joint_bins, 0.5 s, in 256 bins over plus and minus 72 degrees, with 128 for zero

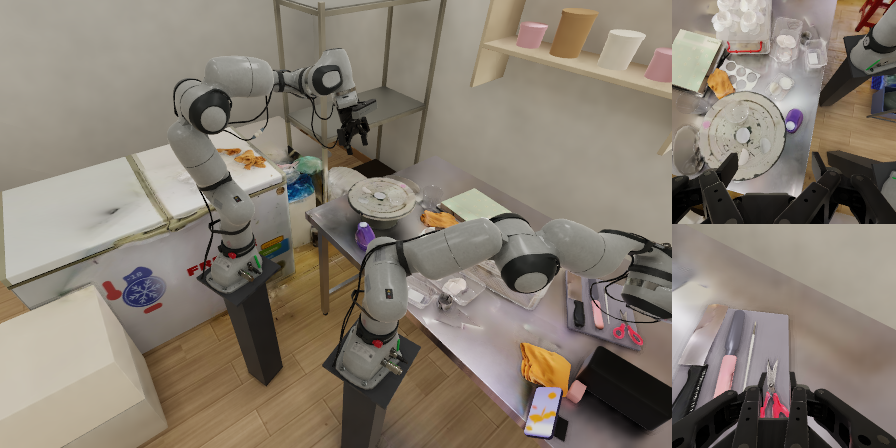R joints -57 55 -1 -66 49 131 -103, 537 -968 113, 64 1 -77, 20 -97 15, 30. L joints -16 -17 -3 -120 -21 108 81, 433 57 395, -3 -34 -94, -100 9 0, 90. Camera -587 -560 1066, 62 43 -66, 58 -82 0

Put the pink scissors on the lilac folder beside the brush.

142 116 112 131 97 102 159 255 128 128 128 128 128 128 128 255
